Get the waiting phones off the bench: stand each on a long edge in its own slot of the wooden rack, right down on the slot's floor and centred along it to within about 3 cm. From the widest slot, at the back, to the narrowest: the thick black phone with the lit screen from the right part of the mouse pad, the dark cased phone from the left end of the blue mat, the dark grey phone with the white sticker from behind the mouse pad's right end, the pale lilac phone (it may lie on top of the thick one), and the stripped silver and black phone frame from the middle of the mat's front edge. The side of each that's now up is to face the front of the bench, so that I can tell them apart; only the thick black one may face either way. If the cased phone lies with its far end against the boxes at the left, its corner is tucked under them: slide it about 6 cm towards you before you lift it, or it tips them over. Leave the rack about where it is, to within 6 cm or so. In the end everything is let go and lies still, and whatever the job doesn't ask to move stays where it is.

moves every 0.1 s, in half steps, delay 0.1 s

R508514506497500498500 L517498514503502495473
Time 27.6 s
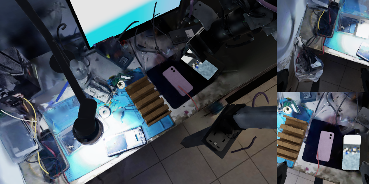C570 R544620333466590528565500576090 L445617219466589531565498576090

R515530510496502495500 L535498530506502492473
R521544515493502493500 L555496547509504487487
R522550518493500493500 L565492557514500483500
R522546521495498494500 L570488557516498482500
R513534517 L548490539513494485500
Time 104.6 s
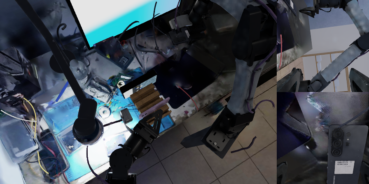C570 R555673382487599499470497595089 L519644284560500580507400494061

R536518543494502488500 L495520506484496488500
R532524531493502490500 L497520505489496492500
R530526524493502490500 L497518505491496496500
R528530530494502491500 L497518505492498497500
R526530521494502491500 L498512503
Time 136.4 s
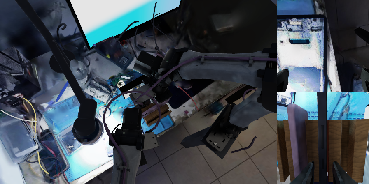C570 R514672304479597486448501585022 L496682259499600499533499406089

R527406483501514506500 L495500504
R537414475499518504500 L491500509499500502500
R544422473498520503500 L487500511
R545420471499522504500 L480500515495500506500
R545420468498522506500 L470500515493500510500
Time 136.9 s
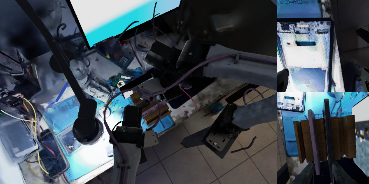C570 R519655301473596490456497590022 L496682262499600500533500406089

R541422470498522506500 L464500516492500511500
R543418471500524507500 L461504509492500511500
R543420471501524506500 L463508500490498510500
R543426474501522506500 L468510497491500509500
R533446482500518503500 L476508493493500507500
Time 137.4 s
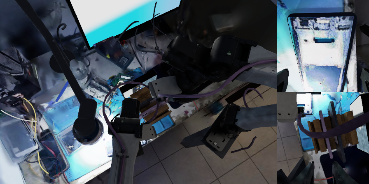C570 R526641296466594493469496595022 L492683267494600499533501406089

R529456487502516501500 L480506490494500505500
R524462487502514501500 L483506490495500504500
R523460489503512502500 L484508491495498504500
R520460490504510505500 L484510491495498504500
R517464493504510505500 L484510491495498504500
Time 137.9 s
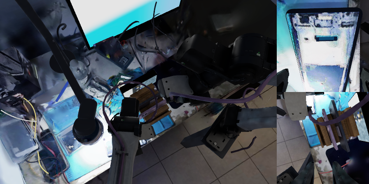C570 R531634293464593495478496597022 L491684267493600498533500405089

R515470493502508504500 L486508492
R511472495503508502500 L486506492
R511472495505506503500 L486508492
R511470495504506505500 L486508492
R510472497504504505500 L486510492
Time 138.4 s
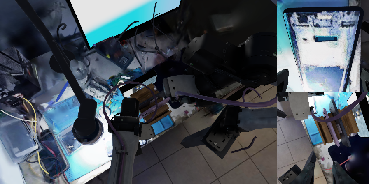C570 R533630291463593497482496598022 L491684267492600497533500405089

R506476499504504505500 L486508492
R503482500505502503500 L486508492
R502486501505500503500 L486508492
R499486502505500503500 L486508492
R499486502506500505500 L489506492
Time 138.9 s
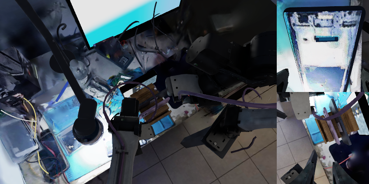C570 R535629291463593497484497599022 L491685267492600497533500406089

R499488502505500503500 L491504491
R499492502 L496504492
R499494502 L499504494
L501502496
hold
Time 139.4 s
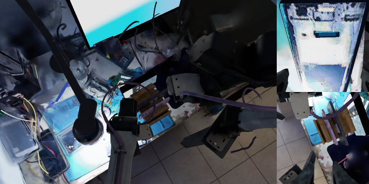C570 R534627291461592499484494599022 L489685267491600496534499406089

hold
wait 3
L498504499
L496508499
L496506499
L496504502
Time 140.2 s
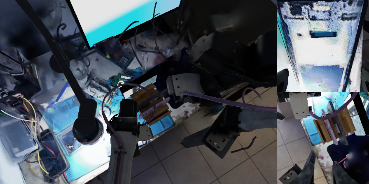C570 R534627291461592500484494599022 L489686266491599495533498406089

L497502505
L499500504
L499500504
L499500504
L499504504
L500510503
L499514502
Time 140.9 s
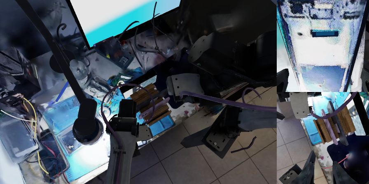C570 R534627291461592499484494599022 L489687266491600496533499406089

L500518500
L500518500
L500516500
L500510500
L500506500
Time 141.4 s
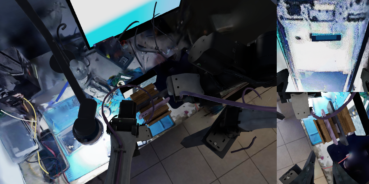C570 R534627291461592499484494599022 L489689266491600496533499406089

L500500500
hold
L500498500
L501496498
L501494498
L501492498
L501492498
L502490497
L502488497
L502486497
L502486497
R500500500500500500519 L502486497500500500460
R500500500500500500519 L502486497500500500460
R500502500500500500510 L502486497500500500460
L502486497500500500460
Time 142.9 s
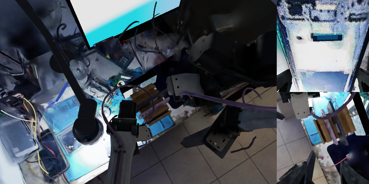C570 R534627291461592499484494599041 L489689266491600496533499406080

L502486497500500500460
L502486497
L502466497
R498500499 L502446501
R498500499 L512426497513500502490
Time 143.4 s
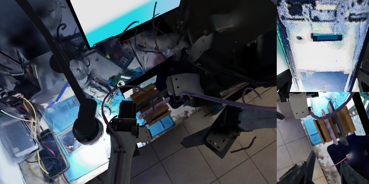C570 R534627291461592499484494599041 L489688264491599493533496406079

R499500502 L522414494522502504490
R499500502 L536430481534502507490
L552456476543502509490
L557478492551502512490
L554480521558500512490
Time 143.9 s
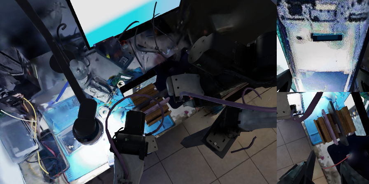C570 R534627291461592499484494598041 L494675256488599505530508405079

L545464561566498511490
L539448582571496511490
L535434599570496509490
L530428605567496509490
L521438591555496505490
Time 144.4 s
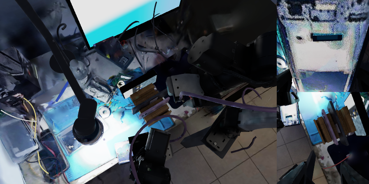C570 R534627291462592499484494599041 L503670259481592533523537410079

L518434592554496507490
L522426597557498506490
L524426591553498506490
L528416594560500506490
L531408601564502507490
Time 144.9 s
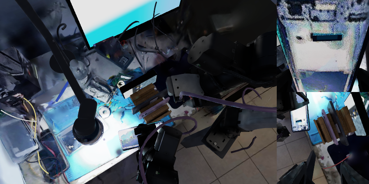C570 R534627291462592499484494599041 L506663270476582553520557420079

L535404599570502509490
L537404593575502509490
L537412578575502509490
L537420566573502511490
L535420554575502509490
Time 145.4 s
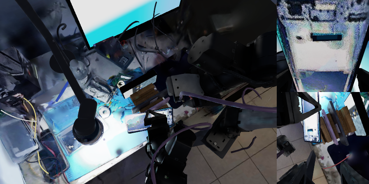C570 R534627291462592499484494599041 L512654281474561575511579440079

L537414548579502507490
L537414544579500507490
L538414540580500506490
L534420534574500504490
L529424525570500501490
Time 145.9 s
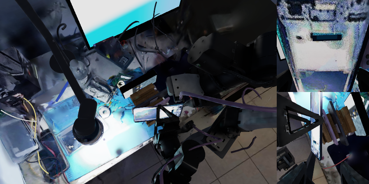C570 R534627291462592499484494599041 L519648285475531592499595468079

R497516500499500494500 L520426520560498499490
R493530500498500489500 L515430513551498495490
R491540499496500485500 L509438509540498492490
R494546498497500483500 L505452503531498491490
R498544496497498483500 L502466501524498490490
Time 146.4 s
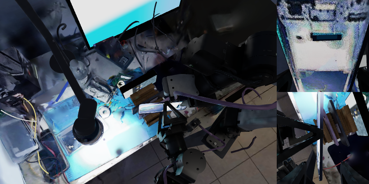C570 R533629291465594498484496599041 L523642288476510597495599488079

R501536496498498486500 L502478501519498491490
R501532496499500487500 L503482500519498491490
R503532495499500487500 L503482500516498492490
R503532495499498487500 L503478500516500492490
R505532496499500487500 L502472501513500492490
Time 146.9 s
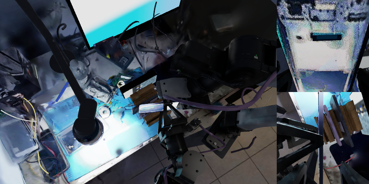C570 R531634291471596497484498599041 L523642288475507597495600492079

R505528496498498489500 L500474503513500492490
R508522496500498490500 L502482501509500494490
R510518497500498493500 L502488501505500496490
R511516495500498493500 L502494501
R511516495500498493500
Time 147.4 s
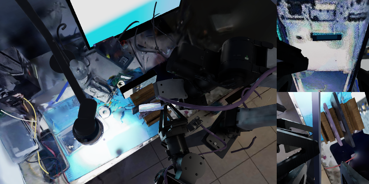C570 R531636291473596497484499599041 L523638288475502597499600498079

R511514495499498494500
R508512496
R507506497
R504502498
hold
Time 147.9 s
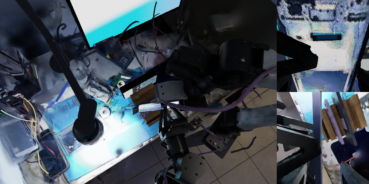C570 R532638291475597496484500599041 L523638288474502597499600498079

hold
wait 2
R501490498500500500460
R501482498500500500460
R501482498500500500483
R499484504
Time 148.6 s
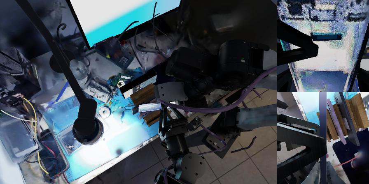C570 R532638290476597495483501599005 L523638288474502597499600498079

R498486506
R497486505
R497486505
R497486505
R498488503
R498492503 L498506499
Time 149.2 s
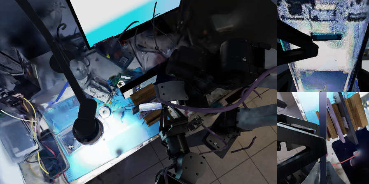C570 R532637290477597496483500599005 L523637289475501597500600499079

R496494502 L500508497
R496494502 L497508498
R496494502 L497508498
R496496502 L498510496
R496496499 L498510496
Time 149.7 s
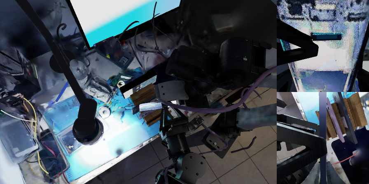C570 R532637290477597496483500599005 L523637289475501597500600499079

R496496499 L497510498
R496496499 L498510496498500503514
R496496499 L498510496498500503511
R496498499 L497510498496500502510
R498504499 L497510498
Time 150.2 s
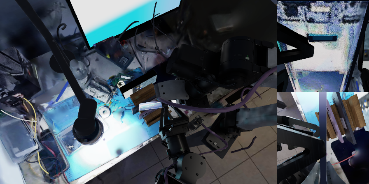C570 R532635290476597497483499599005 L523637289475500597500600500089

R498506499 L497512498
R498506499 L497512498
R498506499 L502510477
R500506500 L507510456
R499504502 L504510436494492495500
R498504506 L496508426492484487500
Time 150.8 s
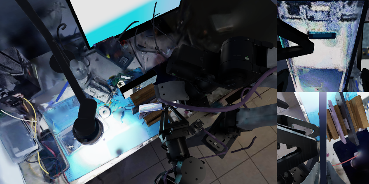C570 R532636289475597495482501598005 L524639285476502597499600498089

R505510506502496497496 L475488438498474472500
R508518506501492496496 L453470452502464460500
R507526507501484496496 L441472462502458452500
R504532508501476496496 L438484463499456453500
R500536507500468497496 L440490464497458453500
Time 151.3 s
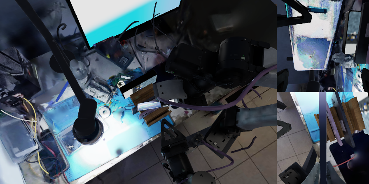C570 R531638292475597496480499598005 L520641273465513593514599491089

R497540505497462498496 L442486464497458453500
R493546503497458498496 L442482464498456452500
R493550500494458498496 L441482462499456453500
R494556498494460498496 L436488462498454454500
R495562497494466498496 L434492458495454455500
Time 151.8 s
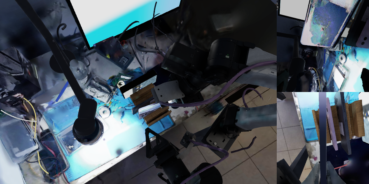C570 R530645295476597493462497593005 L512641267452530582542590491089

R495572494494470498496 L434490458494454457500
R496578492493476500496 L437486455495456455500
R496586492494482501496 L439486454495458455500
R494590491494488501496 L441488452495460455500
R491562491494490501496 L458486465499470467500
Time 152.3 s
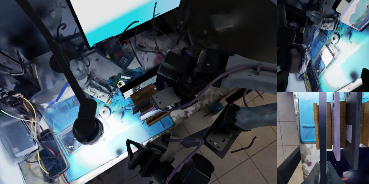C570 R531660295479597490451498587006 L501642260443549566565576499089

R491534491493492503496 L457484464499470467500
R491510491495494504496 L451480462497470466500
R499506487493496500496 L435472456499464460500
R508508486492496497496 L426466452499462457500
R510508485491496496496 L426468449498464459500
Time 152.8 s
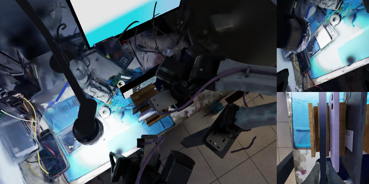C570 R528665296476597491449496586006 L490642252444565551579561510089

R510508485492496494496 L429472449496468460500
R510506490494498495496 L451480462497478470500
R507506493496500495496 L450486467497480470500
R508504496 L444488472498480472500
R505502496 L445486478500482476500
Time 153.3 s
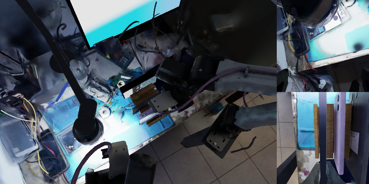C570 R529665295477597487448499585006 L477641243451579537587543524089

R504502498 L440488481502482477500
L440494484500486476500
L441496490501488478500
L439502493500490480500
L438512500500492480500
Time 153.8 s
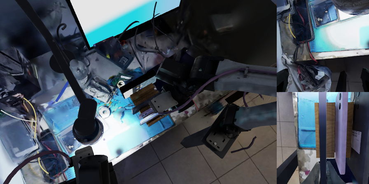C570 R529666294478597487448499585006 L463644237459587527588529539089

L440514504500492483500
L438526515500492483500
L439530523502494484500
L435532525502494484500
L432534530503494485500
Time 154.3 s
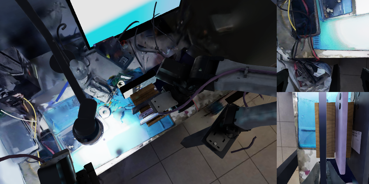C570 R529666294478597487448500585006 L451652234470594519586518547089

L431536534507494487500
L430540536505494489500
L447524533506498495500
L446524535506498495500
L438528535507496493500
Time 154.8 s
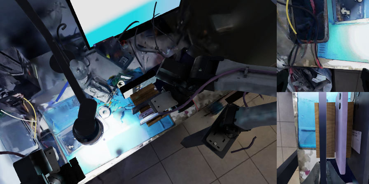C570 R529666294478597487448500585006 L440663236479597514584510554089

L429536533504492491500
L439532527502494494500
L451526524503496495500
L461518524504498498500
L459516522504498498500
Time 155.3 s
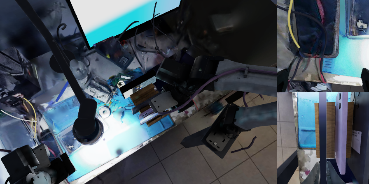C570 R529666294478597487448500585006 L432672239486598513581504559089

L460516521
L464514516503500500500
L470508515
L475508514
L478508514
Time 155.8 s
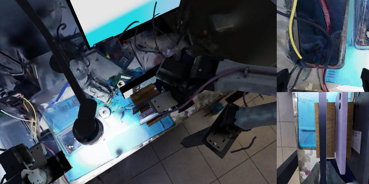C570 R529666294478597487448500585006 L428676240488599512580502560089

L479512512
L480516510
L483516507
L485514504
L487510501
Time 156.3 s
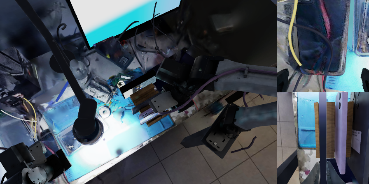C570 R530666294478597487448500585006 L427677241487598514580502560089

L488510499
L488510499
L490510497
L491508499
L493502500
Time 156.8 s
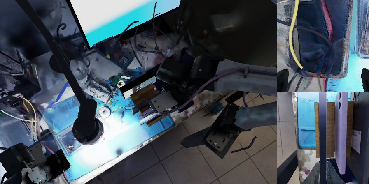C570 R530666295478597487448499585006 L426679241487598514580502560089

L495496504
L495496504
L495496504
L495496504
L498496503
L498494503
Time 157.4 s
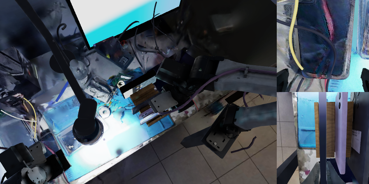C570 R530666295478597487448499585006 L425679241488598514580502559089

L499496502
hold
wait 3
R502504501
R502508501500498500496
R504512501498496499496
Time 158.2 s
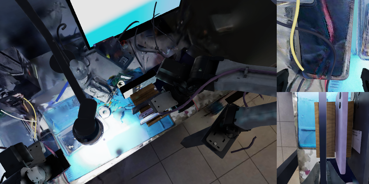C570 R530666294478597487448500585006 L425679242487598514580502559089

R502514501
R499510502
R496506502
R492500501
R492500501
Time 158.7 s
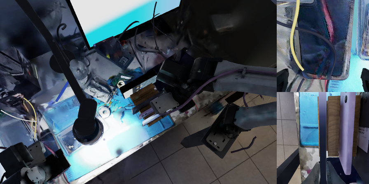C570 R531668294481597486448502585006 L425679242487598514580502559089

R492500501
R492500501
R494500501
R494500501
R497504500
R498510499
